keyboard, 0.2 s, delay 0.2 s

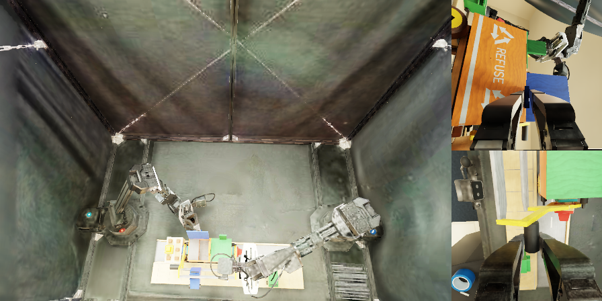R 59 1035 35, -24 97 1, 2 -1 100, 15. L -109 1096 173, 64 -33 -70, 1 -90 43, 6. Camera 1240, 0 90 44, 100 0 0

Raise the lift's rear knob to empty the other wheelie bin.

R> d1 r2 w17 x15 L> w1 x6
